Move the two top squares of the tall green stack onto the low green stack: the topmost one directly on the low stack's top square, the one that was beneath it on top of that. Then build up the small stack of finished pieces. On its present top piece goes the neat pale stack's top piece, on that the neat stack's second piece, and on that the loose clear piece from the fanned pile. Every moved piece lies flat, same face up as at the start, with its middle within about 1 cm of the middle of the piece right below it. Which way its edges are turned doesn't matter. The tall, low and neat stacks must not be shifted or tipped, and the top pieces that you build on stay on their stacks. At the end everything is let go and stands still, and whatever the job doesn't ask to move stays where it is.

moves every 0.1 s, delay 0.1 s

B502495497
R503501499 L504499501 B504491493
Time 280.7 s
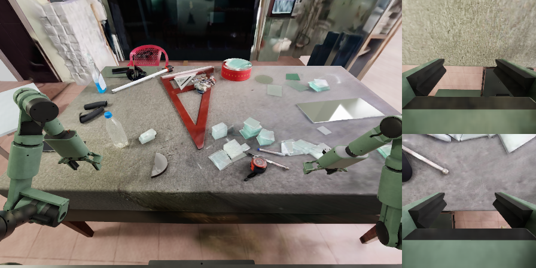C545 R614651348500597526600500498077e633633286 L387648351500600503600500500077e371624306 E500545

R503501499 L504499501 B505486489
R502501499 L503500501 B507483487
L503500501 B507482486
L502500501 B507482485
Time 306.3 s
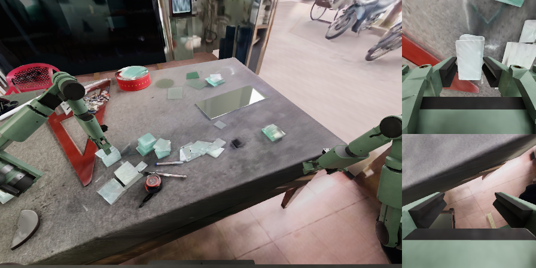C545 R614649344500597526600500499077e633631283 L388649372499600500583501444044e351597312 E500545

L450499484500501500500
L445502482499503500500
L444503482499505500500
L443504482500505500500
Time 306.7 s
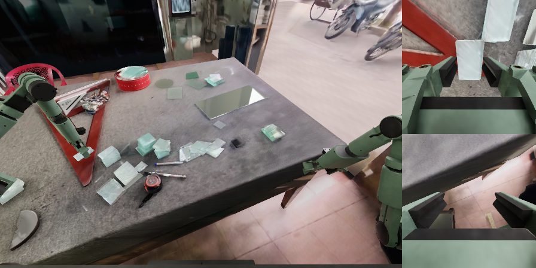C545 R614649344500597526600500500077e633631283 L367648365499600500580500440044e337594302 E500545

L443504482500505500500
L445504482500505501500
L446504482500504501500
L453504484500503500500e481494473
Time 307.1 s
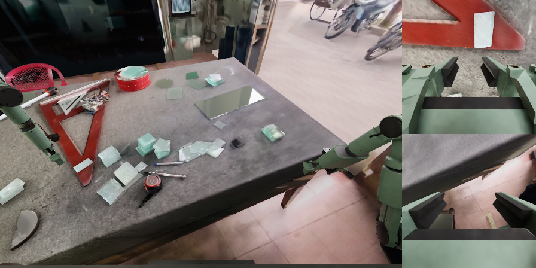C545 R614649344500597526600500500077e633631283 L341649356499600500574501432041e323590287 E500545

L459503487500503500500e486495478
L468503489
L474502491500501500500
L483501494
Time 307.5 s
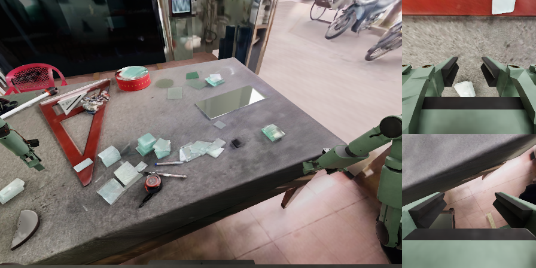C545 R614649344500597526600500500077e633631283 L328650352499600500571501430041e317587279 E500545

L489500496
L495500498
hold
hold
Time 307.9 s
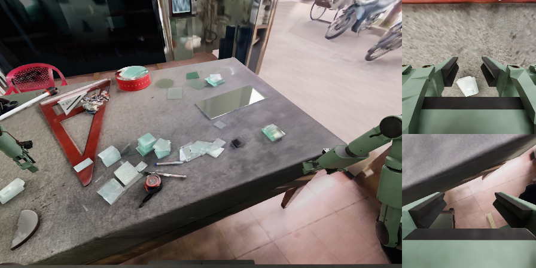C545 R614649344500597526600500500077e633631283 L324651350499600500571500430041e316586277 E500545

hold
L504500502500500500515
L510500503500500500515
L520500506500499500511
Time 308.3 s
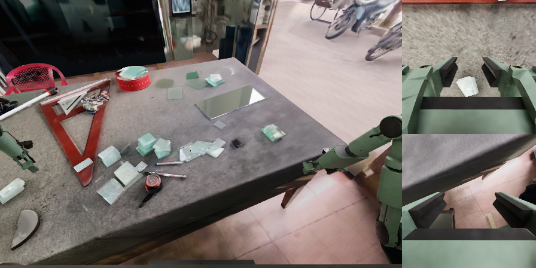C545 R614649344500597526600500500077e633631283 L325651351499600500571500430052e317587278 E500545

L528501509500497500500
L540501512500496500500
L548501515500496500500
L550502516500496500500
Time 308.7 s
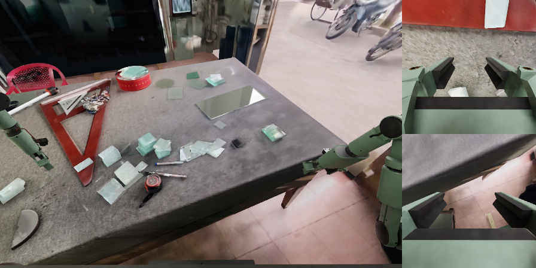C545 R614649344500597526600500500077e633631283 L339651355499600500575500434054e322591284 E500545

L550502516500495500500
L543505513500496500500
L537509511500498500500
L522515507
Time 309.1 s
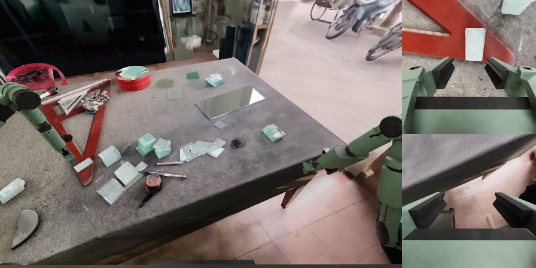C545 R614649344500597526600500499077e633631283 L360654362499600500580500440054e332597295 E500545

L511519503500499500500
L504515501
L501510500
L499505500
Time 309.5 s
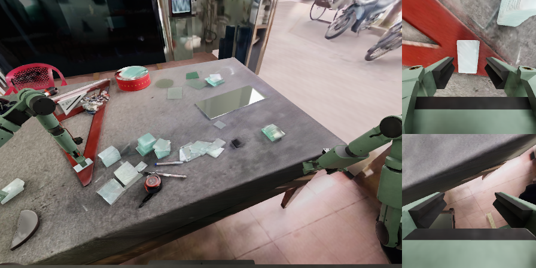C545 R614649344500597526600500500077e633631283 L363659363499600500580500441054e336599296 E500545

hold
hold
hold
L500505501500501499500
L498509502500502500500
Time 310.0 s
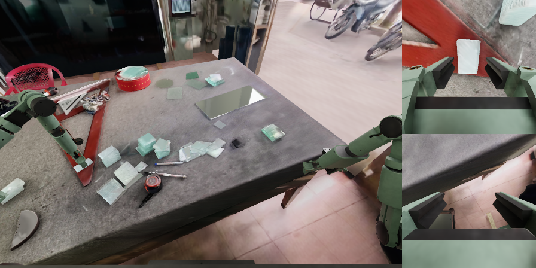C545 R614649344500597526600500500077e633631283 L363661363499600500580500440054e336600295 E500545

L498511501
L500511500500501500500
L500508500
L500505500
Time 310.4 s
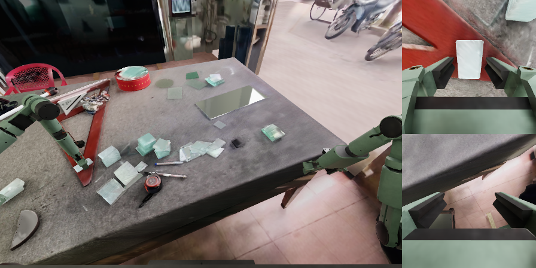C545 R614649344500597526600500500077e633631283 L362665363499600500579500439054e336601294 E500545

L500502500
hold
hold
hold
L500500500500500500486
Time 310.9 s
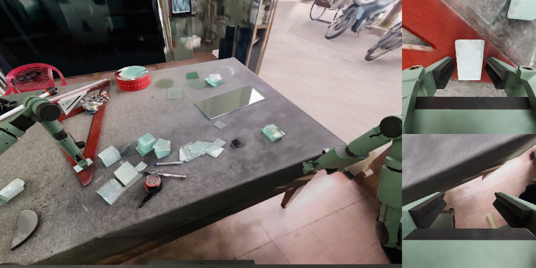C545 R614649344500597526600500500077e633631283 L362666363499600500579500439054e336601294 E500545

L500500500500500500486
L500500500500500500490
L500501500
hold
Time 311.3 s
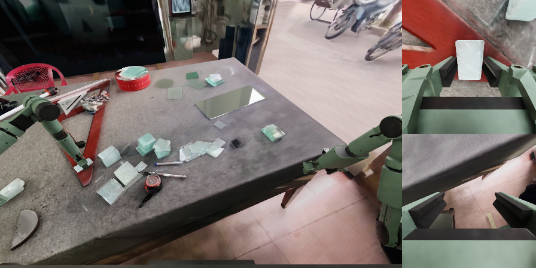C545 R614649344500597526600500500077e633631283 L363665363500600500579500438044e336601294 E500545

hold
L500500500500500500506
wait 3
L500494500
L500488500
L497477499
L494466499
L476466494501502500500
